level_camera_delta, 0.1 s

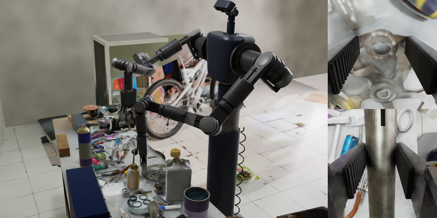R -200 764 1902, -4 99 16, 94 -2 34, 30. L -95 883 1530, 5 100 -2, -5 2 100, 51. Camera 901, 0 34 94, 100 0 0

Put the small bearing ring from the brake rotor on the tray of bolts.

R500500500500500500493 L500501500500500500501
